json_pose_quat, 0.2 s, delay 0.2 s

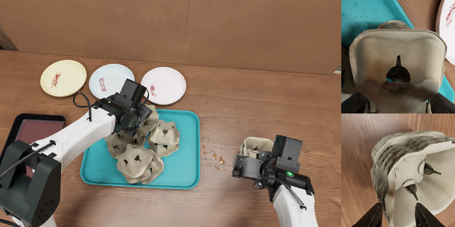R 290 -326 110, 44 -16 -88, 89 -4 45, 32. L 427 77 94, 42 -14 -90, 72 -56 42, 59. Camera 51 -42 847, 47 2 -88, 7 -100 2
{"right": {"position": [0.290, -0.326, 0.110], "rotation": [0.214, 0.711, 0.661, 0.111], "gripper": 0.032}, "left": {"position": [0.427, 0.077, 0.094], "rotation": [0.162, 0.868, 0.442, 0.157], "gripper": 0.059}}

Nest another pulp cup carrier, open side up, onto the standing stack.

{"right": {"position": [0.290, -0.324, 0.111], "rotation": [0.213, 0.709, 0.663, 0.116], "gripper": 0.033}, "left": {"position": [0.428, 0.076, 0.096], "rotation": [0.164, 0.868, 0.442, 0.158], "gripper": 0.018}}
